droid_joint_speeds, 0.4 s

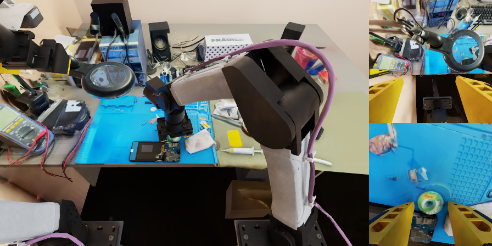R joints 43 118 78 -41 6 31, 306 16 16, 18 3 -98, 21 -98 1, 56. L joints 12 77 97 -84 5 12, 272 291 316, 46 0 -89, -2 -100 -1, 93. Camera -69 -14 560, 62 0 -78, -1 -100 0

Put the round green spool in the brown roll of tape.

[0.00, 0.02, 0.02, -0.02, 0.00, -0.01, 0.61, 0.00, 0.00, 0.00, 0.00, 0.00, 0.00, 0.00]
